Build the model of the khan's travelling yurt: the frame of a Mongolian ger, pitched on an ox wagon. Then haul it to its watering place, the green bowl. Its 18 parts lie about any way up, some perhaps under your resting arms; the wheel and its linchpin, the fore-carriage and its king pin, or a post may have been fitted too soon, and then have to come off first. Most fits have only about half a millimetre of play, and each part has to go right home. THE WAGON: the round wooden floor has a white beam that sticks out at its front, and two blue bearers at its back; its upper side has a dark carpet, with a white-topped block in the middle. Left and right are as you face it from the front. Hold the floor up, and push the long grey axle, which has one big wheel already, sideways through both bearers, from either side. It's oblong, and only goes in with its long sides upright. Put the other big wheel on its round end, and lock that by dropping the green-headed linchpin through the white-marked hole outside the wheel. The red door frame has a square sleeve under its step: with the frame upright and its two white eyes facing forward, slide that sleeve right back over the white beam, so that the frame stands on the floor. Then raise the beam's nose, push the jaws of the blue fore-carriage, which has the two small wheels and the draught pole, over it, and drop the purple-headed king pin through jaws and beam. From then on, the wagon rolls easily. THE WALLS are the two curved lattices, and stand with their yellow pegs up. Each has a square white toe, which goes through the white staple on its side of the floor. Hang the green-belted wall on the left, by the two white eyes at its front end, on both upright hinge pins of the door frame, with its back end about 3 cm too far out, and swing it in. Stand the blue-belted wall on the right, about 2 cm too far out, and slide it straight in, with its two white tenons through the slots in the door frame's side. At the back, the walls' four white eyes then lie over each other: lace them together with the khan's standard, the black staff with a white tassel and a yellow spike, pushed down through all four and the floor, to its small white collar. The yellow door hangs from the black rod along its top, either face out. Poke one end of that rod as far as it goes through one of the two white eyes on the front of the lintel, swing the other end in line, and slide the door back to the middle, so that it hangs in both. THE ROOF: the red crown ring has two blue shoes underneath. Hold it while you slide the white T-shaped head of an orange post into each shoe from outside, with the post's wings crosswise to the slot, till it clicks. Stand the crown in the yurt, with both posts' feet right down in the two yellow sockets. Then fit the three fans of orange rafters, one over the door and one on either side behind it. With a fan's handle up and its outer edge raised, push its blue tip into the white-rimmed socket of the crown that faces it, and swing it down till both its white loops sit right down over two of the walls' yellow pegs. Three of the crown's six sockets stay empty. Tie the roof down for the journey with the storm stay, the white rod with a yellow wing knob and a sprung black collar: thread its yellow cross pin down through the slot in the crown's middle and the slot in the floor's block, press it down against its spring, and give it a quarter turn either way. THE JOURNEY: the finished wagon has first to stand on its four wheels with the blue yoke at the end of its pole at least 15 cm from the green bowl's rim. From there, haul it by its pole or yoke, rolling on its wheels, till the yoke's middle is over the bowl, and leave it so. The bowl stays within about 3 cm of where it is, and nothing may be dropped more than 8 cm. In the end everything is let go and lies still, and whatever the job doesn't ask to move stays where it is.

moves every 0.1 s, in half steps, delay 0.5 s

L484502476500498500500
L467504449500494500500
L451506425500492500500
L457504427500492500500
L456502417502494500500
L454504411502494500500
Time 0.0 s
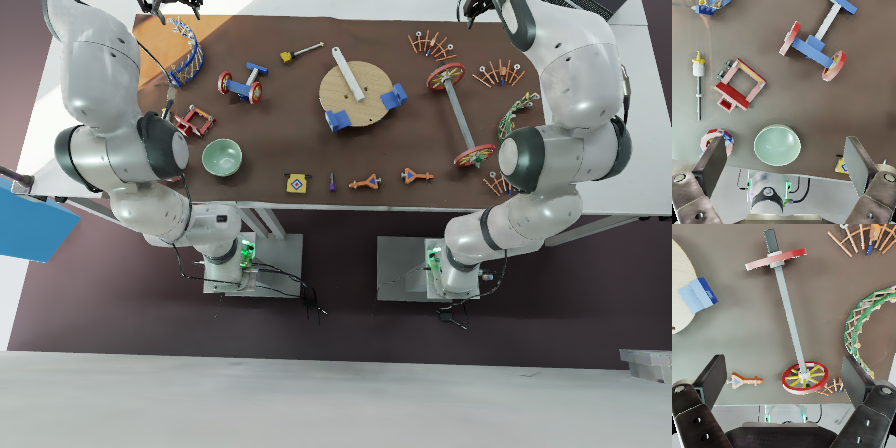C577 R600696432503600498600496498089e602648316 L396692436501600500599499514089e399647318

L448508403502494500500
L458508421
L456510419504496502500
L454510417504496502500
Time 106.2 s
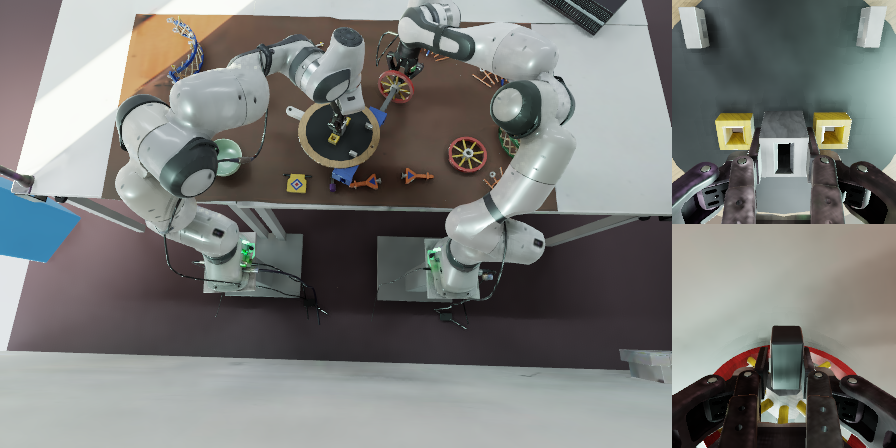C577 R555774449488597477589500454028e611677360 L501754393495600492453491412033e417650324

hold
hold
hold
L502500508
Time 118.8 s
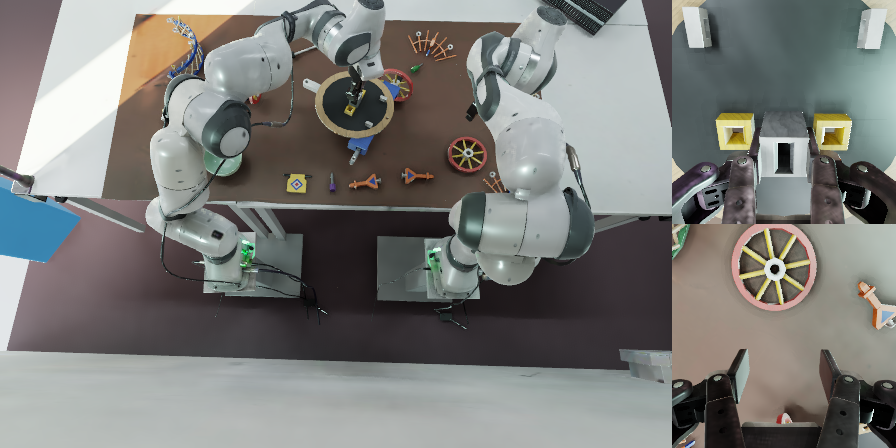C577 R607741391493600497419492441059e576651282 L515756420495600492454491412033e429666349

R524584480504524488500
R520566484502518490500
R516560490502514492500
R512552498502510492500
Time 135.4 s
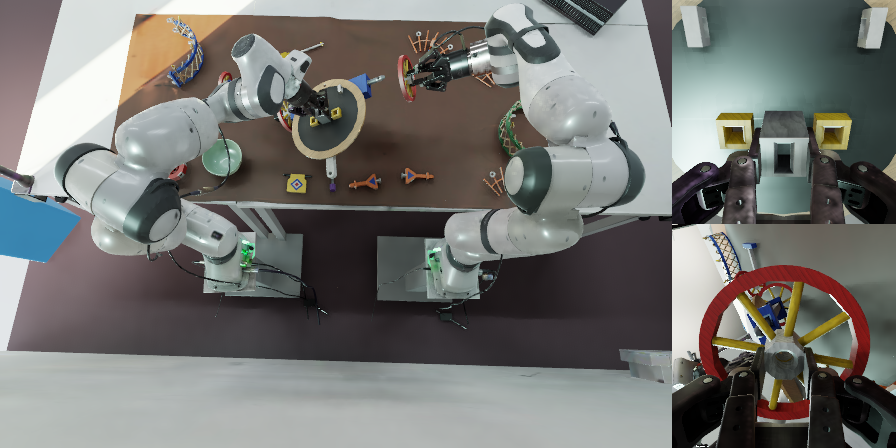C577 R552726419412548504544584468033e602646305 L488744398549587503587451504033e401646299

R486490504508488498490
R486488506508490498490
R486488508508490498490
R490488510508492498490
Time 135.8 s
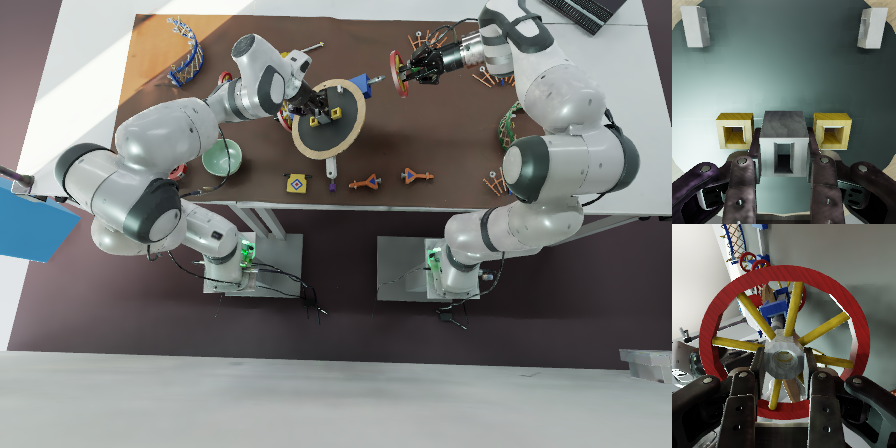C577 R546726420412547499546585475033e602647310 L488744398549587503587451504033e401646299

R496488510508492498490
R500488510508494498490
R502488512508494498490
R502486510508494498490
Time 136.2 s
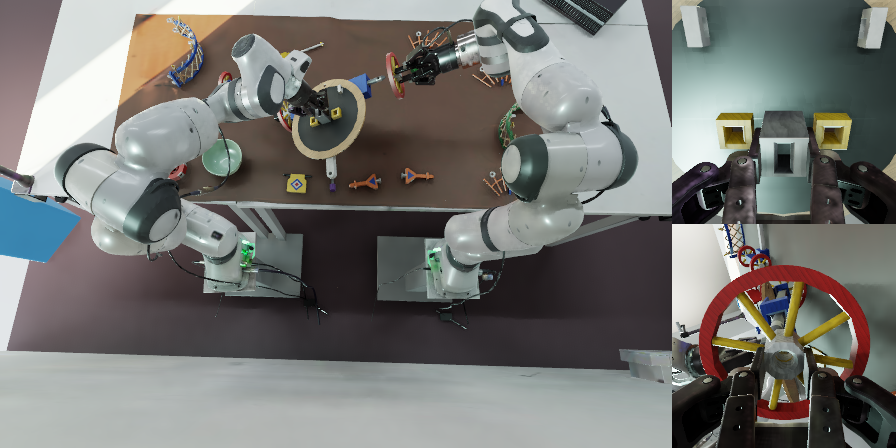C577 R544726419412547497546586477033e602647311 L488744398549587503587451504033e401646299

R502486510508496498490
R504488508506496498490
R504494504
R504500502
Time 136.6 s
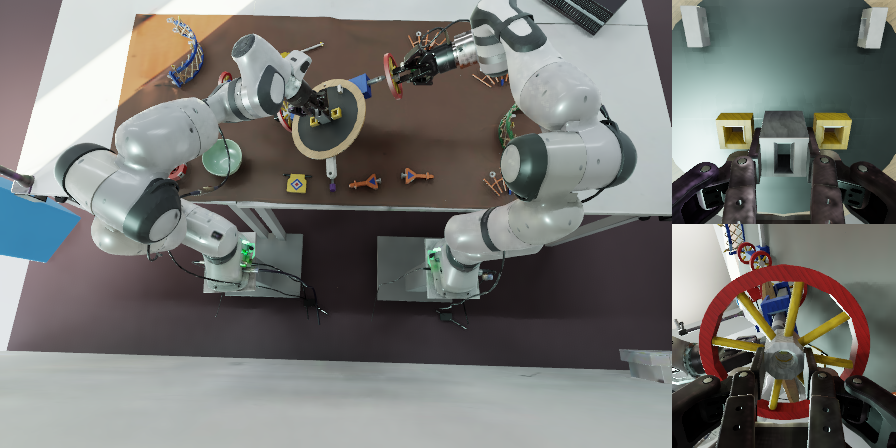C577 R543727419412547496547586478033e602647312 L488744398549587503587451504033e401646299

R504502498
R502502498
R502502496
hold
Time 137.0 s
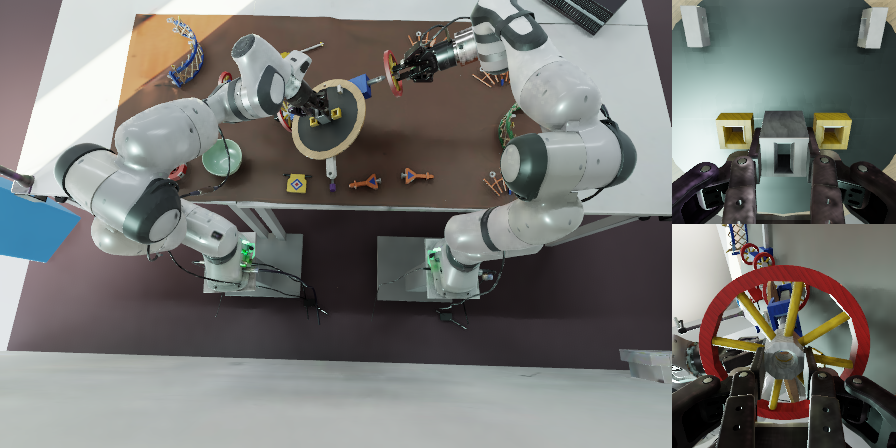C577 R543725421412547496547586482033e602647312 L488744398549587503587451504033e401646299

R502498496
R502498498
hold
hold
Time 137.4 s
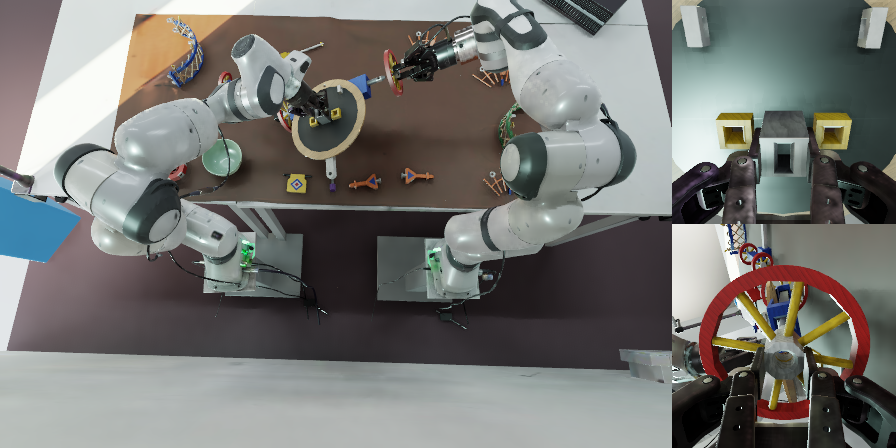C577 R543725421412548496548586482033e602647313 L488744398549587503587451504033e401646299

hold
hold
L496502502
L494504502
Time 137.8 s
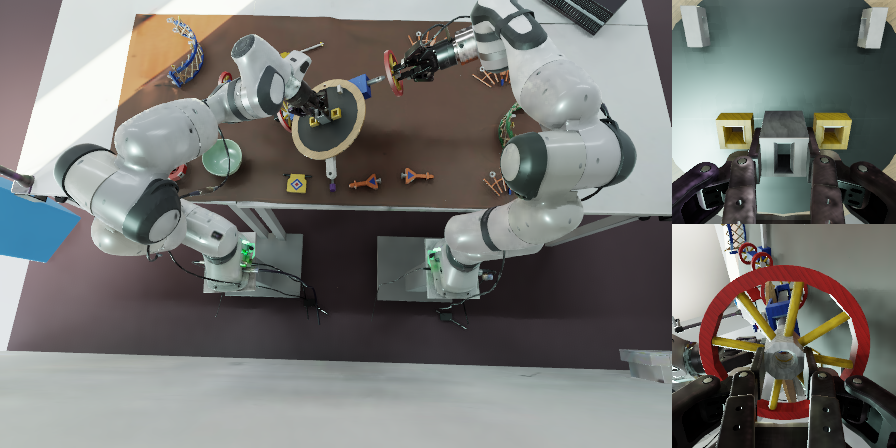C577 R543725421412548496548586482033e602647313 L488744398549587503587451504033e401646299

L490504502
L488506502
L488506500
L490506500
L492506500
L492504500
L492504500
L494504500
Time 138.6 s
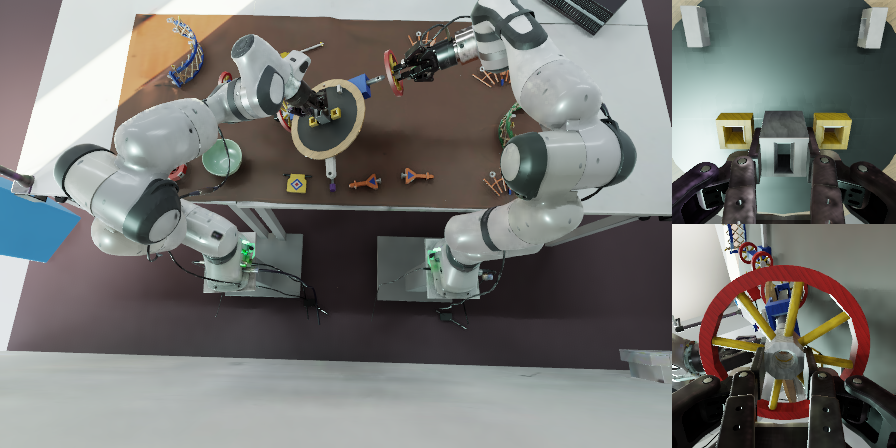C577 R543725421412548496548586482033e602647313 L488744398549587503587451504033e400646299

L494504500
L496502502
hold
hold
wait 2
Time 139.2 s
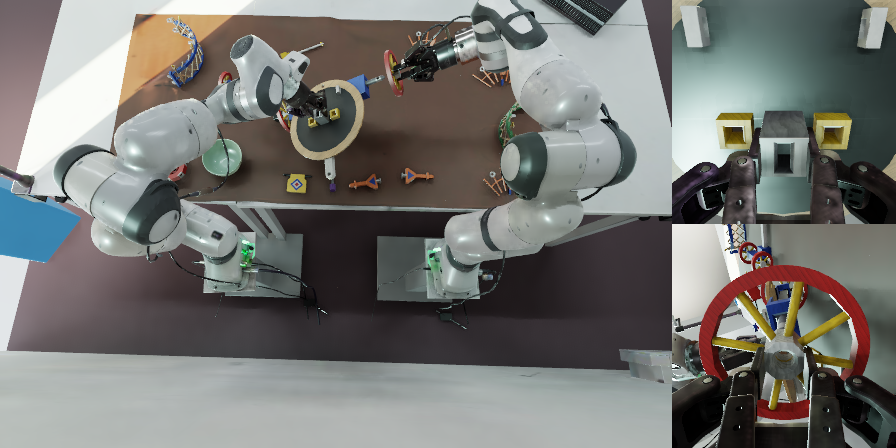C577 R543725421412548496548586482033e602647313 L487744398548588503587452504033e400646298

hold
hold
R494502500502498500490
R490504502502496502490
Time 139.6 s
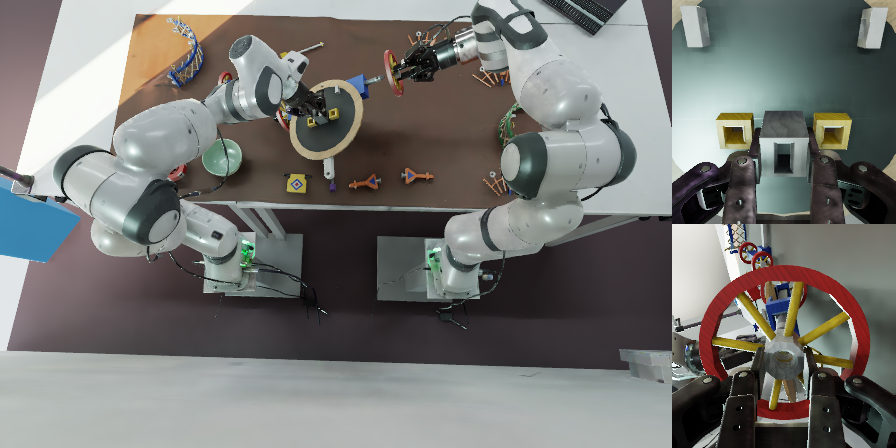C577 R543725421412548496548586482033e602647313 L486744398548587503587452504033e400646298

R486504504
R488504504
R492506506
R494506508
R496506508
R496504508
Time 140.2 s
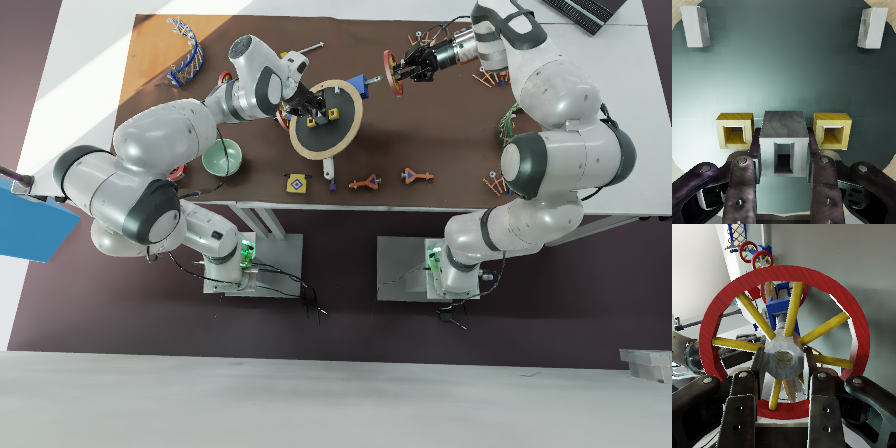C577 R542725420412548495548586483033e602647313 L486745398548587503587452504033e400646298

R496504508
R496504506
R496502504
R496500502
R496498502
R496496500
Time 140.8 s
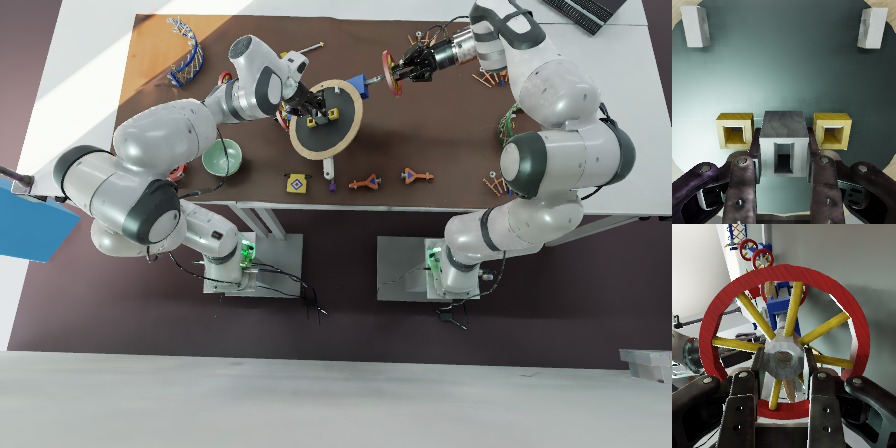C577 R542725421412547495548586483033e602647314 L486745398548587503587451504033e400646298

R498496500
hold
hold
hold
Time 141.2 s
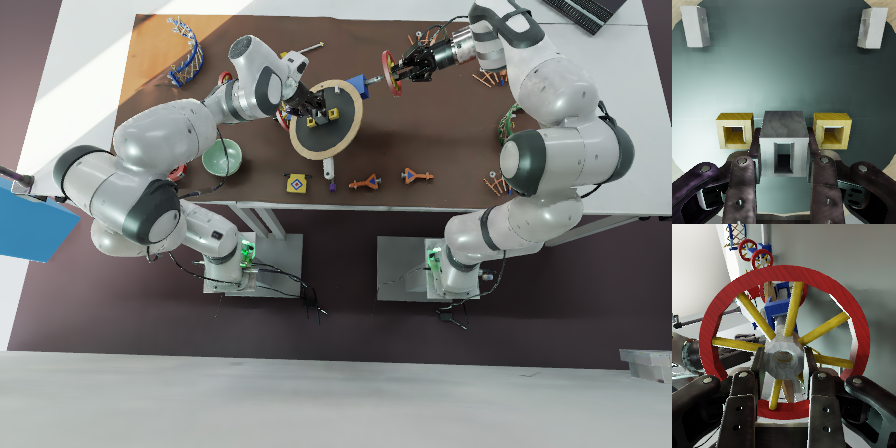C577 R542726421412547494548586484033e602647314 L486745398549587503587451504033e400646298

R496500500
R492502500
R488504500502502500490
R484508500
R482512500
R482516502
R482520502500504498490
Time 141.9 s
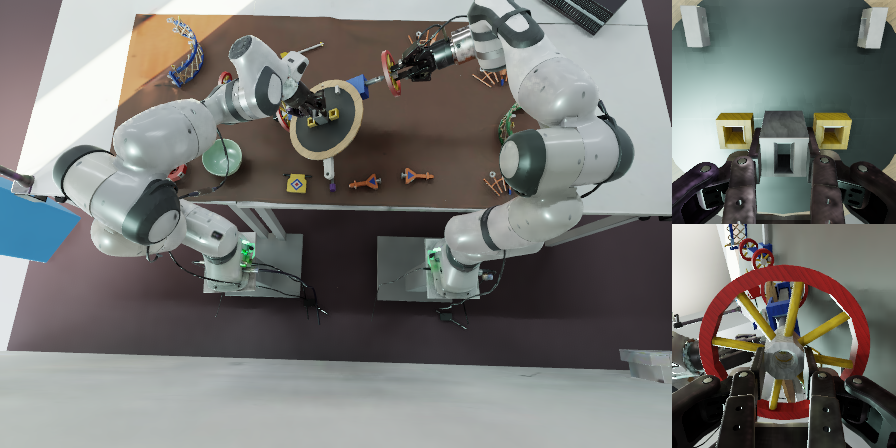C577 R541726421412547494547587484033e602647314 L486745398549587503587451504033e400646298

R484520502498506498490
R488518502494508498490
R490516500492508498490
R492514500490510498490
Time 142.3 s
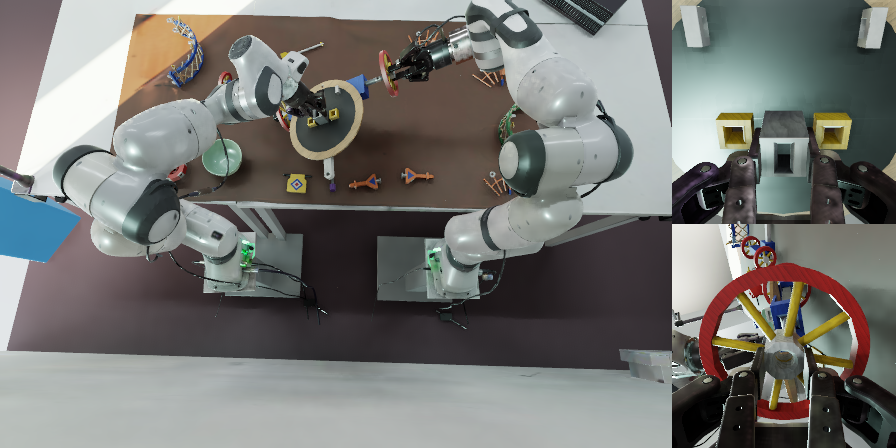C577 R539725421412547493547587484033e601647315 L486744398549587503587451504033e400646298

R492510500488512498490
R494510500486512498490
R494510500486512498490
R492510498484512496490
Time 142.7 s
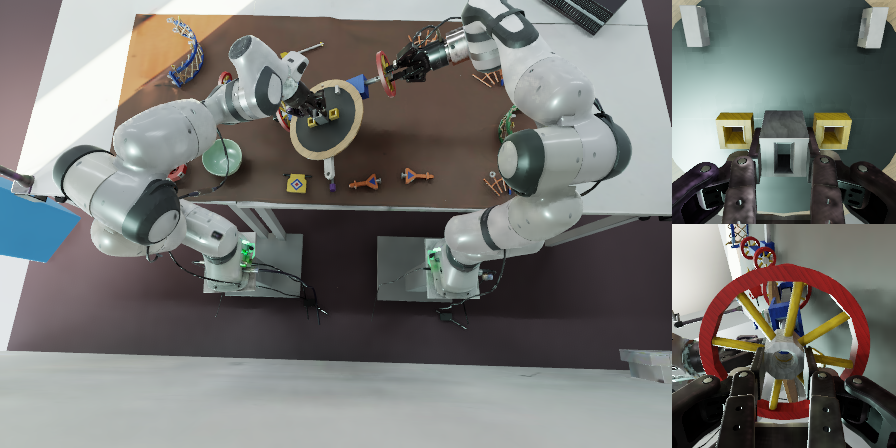C577 R537727421412546493547587483033e601648315 L486744398549587503587451504033e400646298

R492510498484512496490
R492510500484512496490
R492510500486512496490
R492510500486512498490
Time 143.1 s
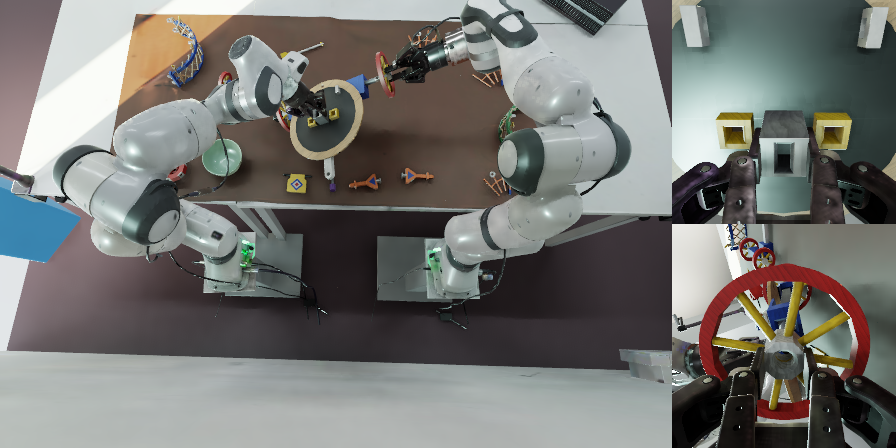C577 R537727421411546494546586478033e601648316 L486744398549587503587451504033e400646298

R492510500486512498490
R492510500486512498490
R492510498486512496490
R492510498484512496490
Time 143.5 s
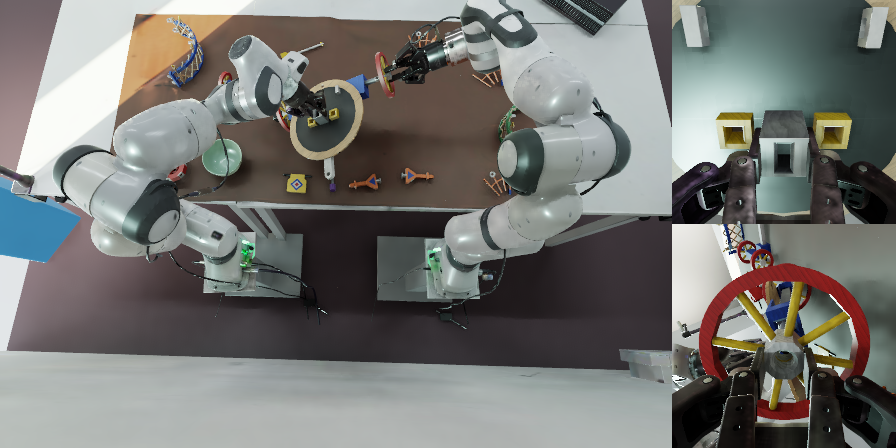C577 R537727421412546494546584471033e601648316 L486744398549587503587451504033e400646298

R492510498484512496490
R490510498486512496490
R490510498486512498490
R490510498486512498490
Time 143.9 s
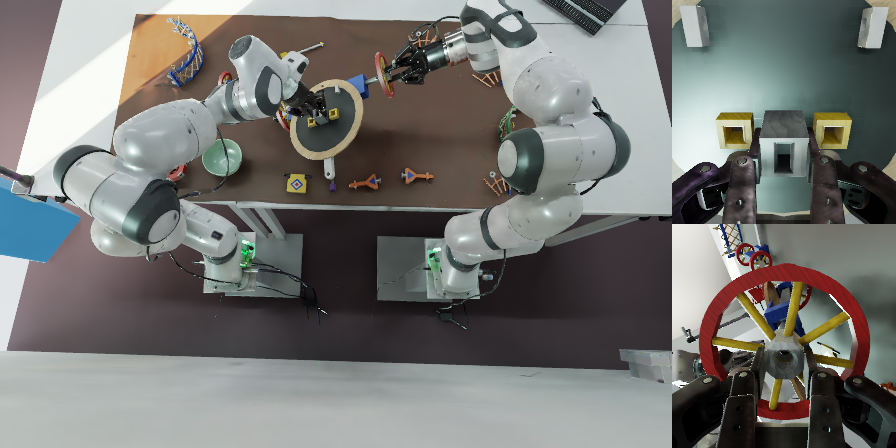C577 R536727421411546494545583467033e601648316 L486744398549587503587451504033e400646298

R490510500486512498490
R490508500484512496490
R492508500484512496490
R492508500486512496490
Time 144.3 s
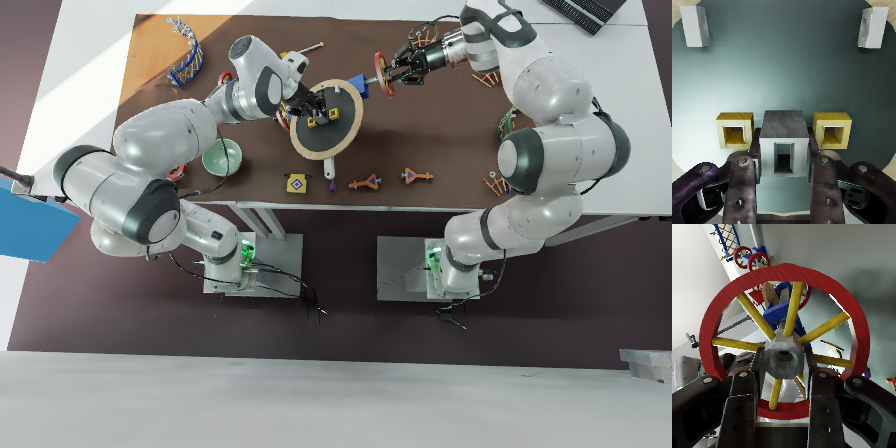C577 R536728421411546494544580460033e601648316 L486744398549587503587451504033e400646298

R492508500486512496490
R492508500486512498490
R492508500486512498490
R492508500486512498490
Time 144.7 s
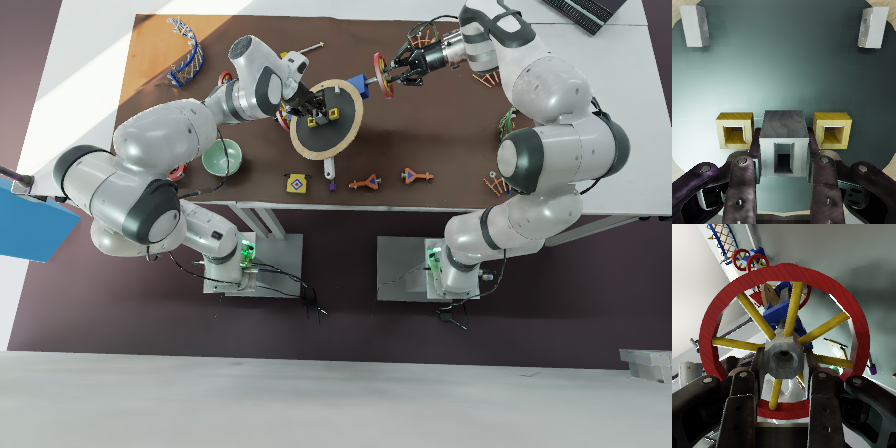C577 R536728421411546494544578455033e601648316 L486745398549587503587451504033e400646299

R492508500486512498490
R492508500484512496490
R492508500484512496490
R492508500486512496490
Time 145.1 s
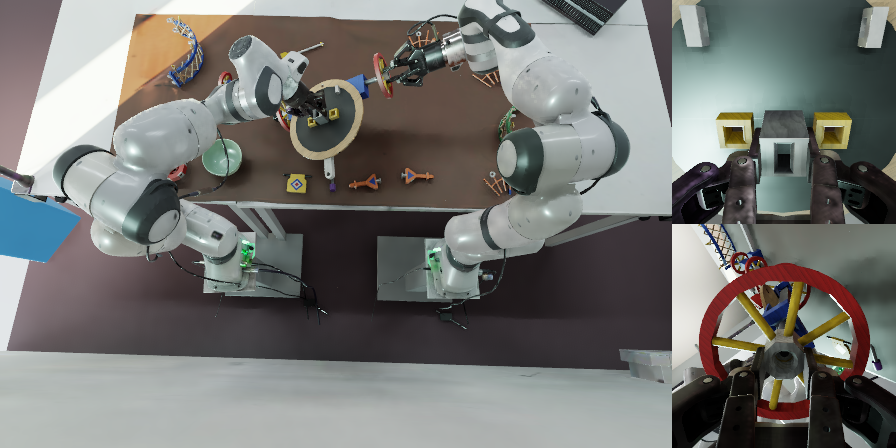C577 R535728421411546494542575450033e601648316 L486745398549587503587451504033e400646299

R492508500486512496490
R492508500486512498490
R492508500486512498490
R492508500486512498490
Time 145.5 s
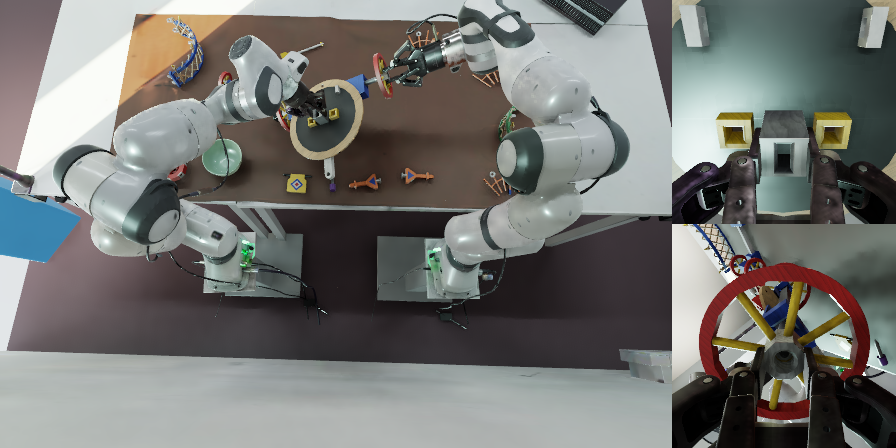C577 R535728421411546494541572444033e601648316 L486745398549587503587451504033e400646299

R492508500486512498490
R492508500486512496490
R492508500484512496490
R492508500484512496490
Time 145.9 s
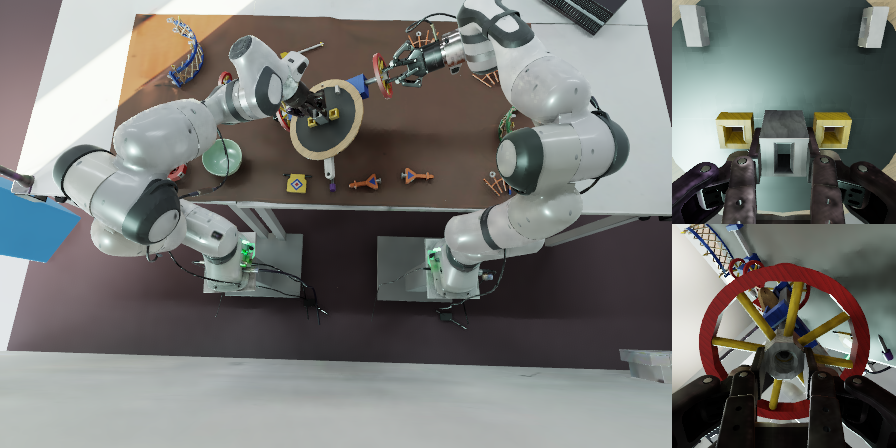C577 R535728421411546494540569440033e601648317 L486745398549587503587451504033e400646299

R492508500486512496490
R492508500486512498490
R492508500486512498490
R492508500486512498490
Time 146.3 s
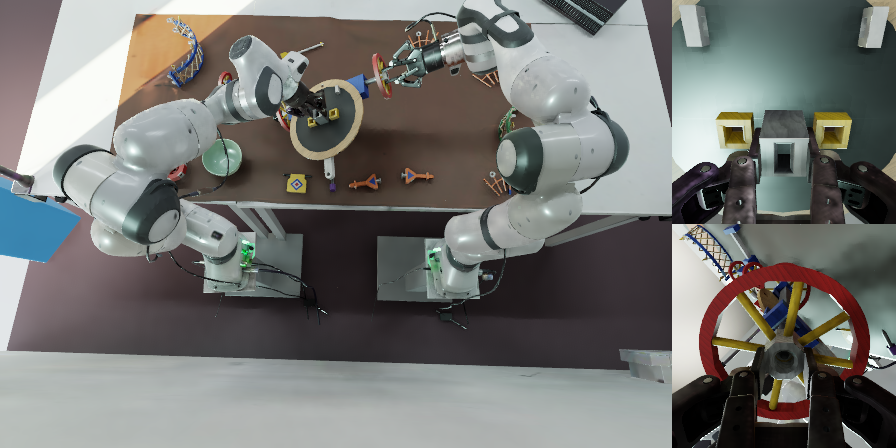C577 R534728421411546494538566435033e601648317 L486745398549587503587451504033e400646299

R492508500486512498490
R492508500486512496490
R492508500486512496490
R492508500486512496490
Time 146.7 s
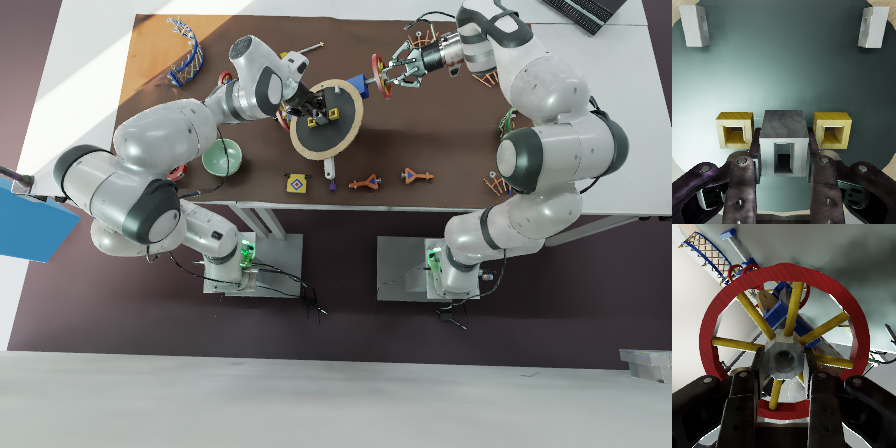C577 R534728421411546494536562430033e601648317 L486745398549587503587451504033e400646299

R492508500486512496490
R494508500484512498490
R494508500484512498490
R494508500488510498490
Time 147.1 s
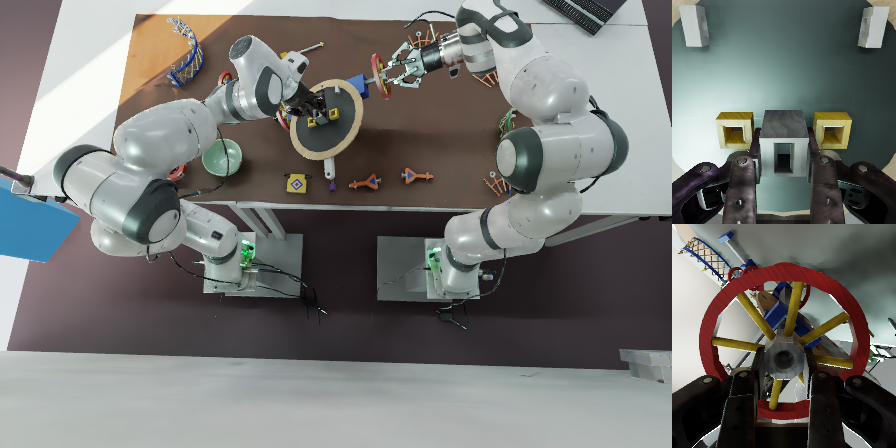C577 R534729421411546494534557426033e600648317 L486745398549587503587451504033e400646299

R494508500492508498490
R494506500494508498490
R494506500494508498490
R494506498496506496490
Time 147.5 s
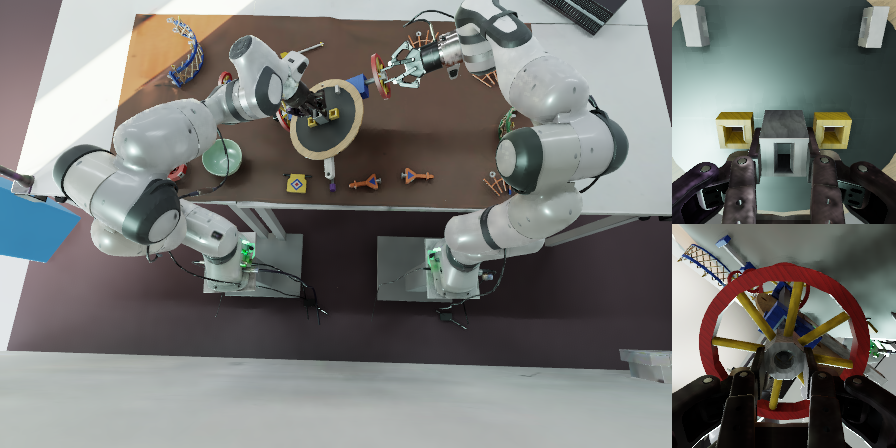C577 R533729421411546494533554422033e600648317 L487745398549587503587451504033e400646299

R496506498498506496490
R498504498
hold
R506500498
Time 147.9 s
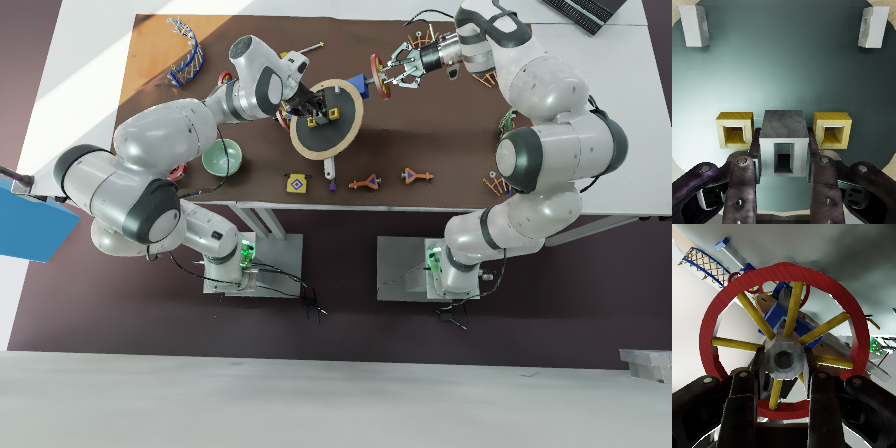C577 R533729421411545494531551420033e600648317 L487745398549587503587451504033e400646299

R506498498
R506496496
R506496496
R504498498
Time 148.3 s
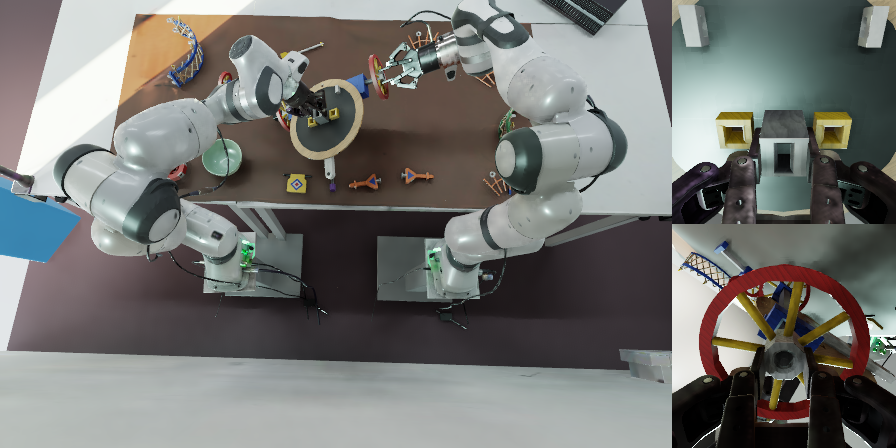C577 R532730421411546495531550419033e600648317 L487745398549587503587451504033e400646299

R504498498
hold
hold
hold
